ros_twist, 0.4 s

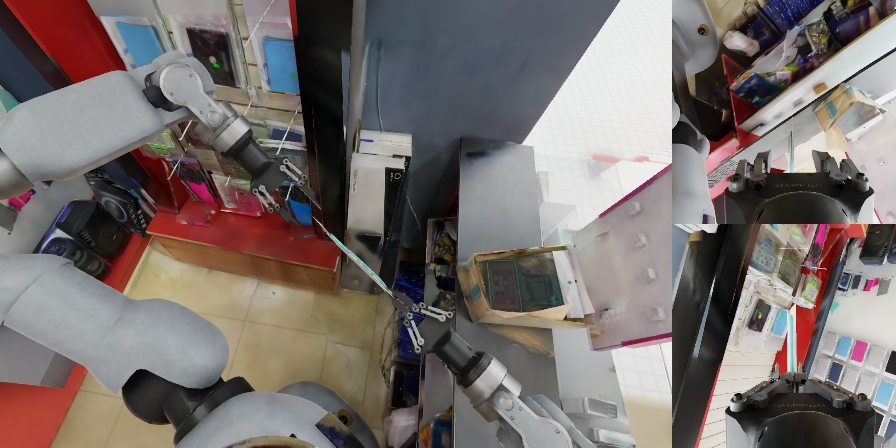R 312 88 278, 9 100 -4, -95 8 -30, 2. L 316 294 309, 15 -74 -66, 95 -8 30, 50. Camera 96 19 858, 38 34 -86, 67 -74 0

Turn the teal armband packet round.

right_twist: {linear: {x: 0.001, y: 0.032, z: -0.002}, angular: {x: 0.00, y: 0.00, z: 0.00}}
right_gripper: {position: 0.000}
left_twist: {linear: {x: 0.000, y: 0.000, z: 0.000}, angular: {x: 0.00, y: 0.00, z: 0.00}}
left_gripper: {position: 0.050}
